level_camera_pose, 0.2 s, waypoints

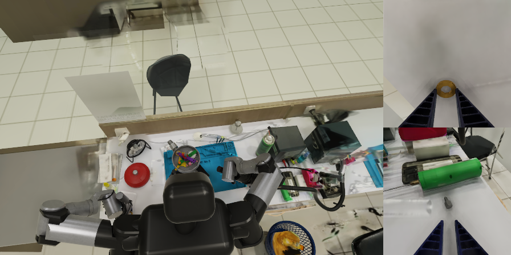R 405 1290 356, 85 50 -13, -15 -1 -99, 18. L -389 1310 198, -1 100 0, 34 0 94, 29. Camera 1323, -2 86 51, 100 2 0
R601823339585550487485499401018 L403828300499600500534500594029

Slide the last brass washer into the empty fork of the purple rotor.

R601823339585551487485500401018 L403828300499600500534500594000
